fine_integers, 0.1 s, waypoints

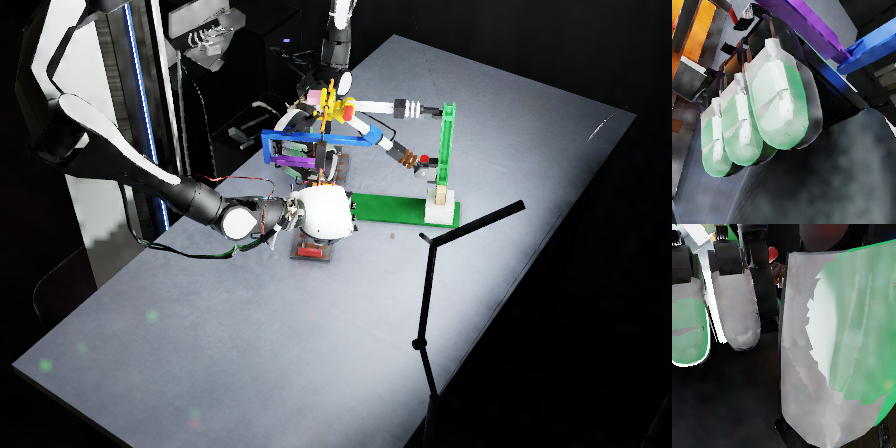R 389 -22 51, -51 74 -44, -82 -57 0, 48, tips 32 109 74, 34 36 80, 22 75 8, 38 73 -4, 53 71 -16. L 335 76 39, 72 -26 -64, -34 -94 0, 0, tips 28 -85 74, 26 -59 76, 19 -74 16, 36 -73 4, 52 -73 -7. Camera 999 -866 1044, -40 59 -70, 83 56 0
38906,-2152,5143,-20517,10779,12751,4847,3231,10876,7443,3440,3596,8015,2174,7504,826,3810,7264,-436,5334,7077,-1611,33547,7600,3948,26745,-4710,12581,0,2823,-8541,7436,2587,-5857,7565,1908,-7376,1603,3553,-7334,425,5177,-7321,-742

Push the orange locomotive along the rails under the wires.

38914,-2212,5219,-20425,10814,12859,5412,3236,10825,7439,3444,3652,8002,2177,7505,830,3809,7264,-436,5333,7077,-1612,33493,7313,3838,26742,-4714,12482,0,2826,-8535,7430,2587,-5859,7564,1908,-7376,1602,3552,-7334,424,5177,-7321,-742
